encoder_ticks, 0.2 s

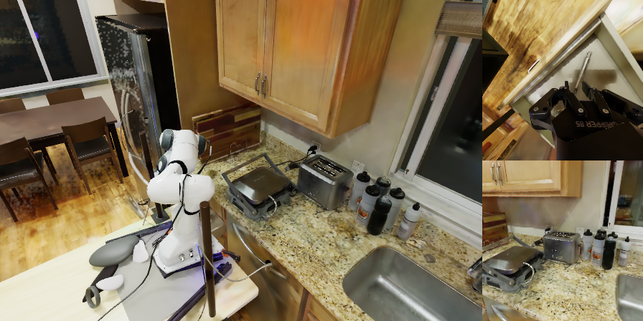R joints 56 71 18 -94 -27 152 133, 104 549 -196, -16 -11 -98, 67 72 -19, 36. Camera -319 -803 1060, 51 67 -55, 80 -60 0
2690,2855,2254,974,1735,3778,3563,36

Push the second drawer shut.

2685,2836,2265,917,1668,3839,3476,36
